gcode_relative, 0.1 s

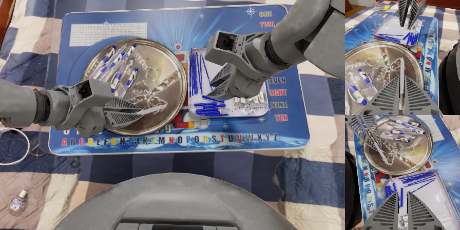R 546 -79 61, 8 33 -94, 97 -23 1, 22. L 493 111 24, 21 -61 -77, -94 -34 0, 10. Camera 268 0 729, 30 3 -95, 3 -100 -2

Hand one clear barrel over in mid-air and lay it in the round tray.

T1 G91 G1 X0.7 Y3.1 Z-8.6 A-0.2 B-0.1 C-0.2 S13.9
T2 G91 G1 X-2.8 Y5.1 Z9.6 A0.0 B0.0 C0.0 S26.2
